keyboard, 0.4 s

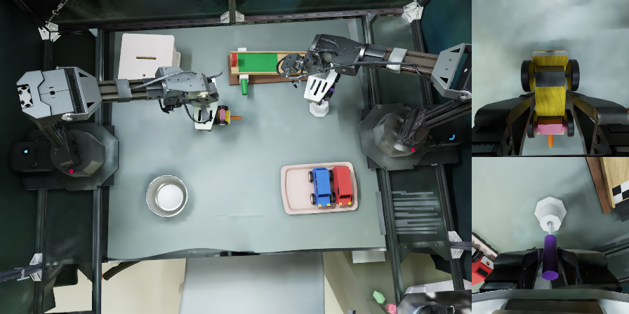R 261 912 342, 32 94 -15, 44 0 90, 17. L -73 987 304, 1 100 -1, 6 1 100, 36. Camera 1029, 0 98 18, 100 0 0

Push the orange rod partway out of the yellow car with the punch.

R> f19 x17 L> x36
